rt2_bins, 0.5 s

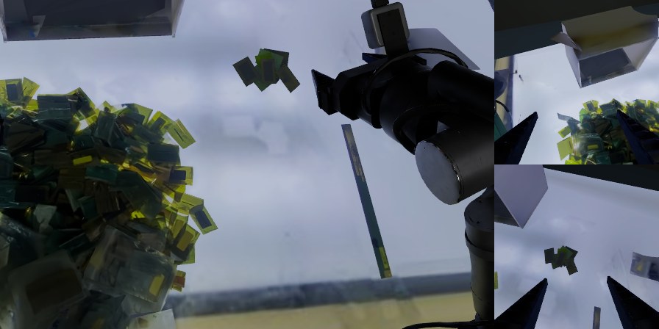R 475 -160 160, 70 12 -70, 24 -97 8, 76. L 445 320 227, 81 -21 -55, -27 -96 -3, 103. Camera 159 193 847, 26 -27 -93, -15 -96 24

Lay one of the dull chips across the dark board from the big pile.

0 153 160 89 111 147 135 131 128 128 128 128 128 128 0
